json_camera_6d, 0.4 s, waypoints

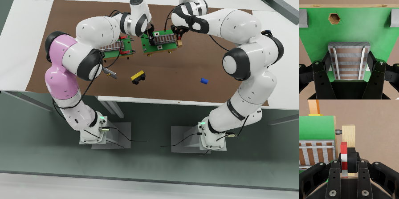R 200 -436 1123, 0 31 95, 99 -15 5, 27. L 21 -401 1129, 24 24 94, -17 -94 29, 67. Camera 1042, 1 -30 -95
{"right": {"position": [0.200, -0.436, 1.123], "rotation": [-0.160, -0.938, 0.307, 0.987, -0.152, 0.049], "gripper": 0.027}, "left": {"position": [0.021, -0.401, 1.129], "rotation": [-0.955, 0.229, 0.188, -0.169, -0.942, 0.289], "gripper": 0.067}}

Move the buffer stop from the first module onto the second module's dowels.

{"right": {"position": [0.180, -0.434, 1.123], "rotation": [-0.162, -0.935, 0.315, 0.987, -0.153, 0.052], "gripper": 0.001}, "left": {"position": [0.021, -0.401, 1.129], "rotation": [-0.955, 0.229, 0.188, -0.170, -0.942, 0.289], "gripper": 0.026}}
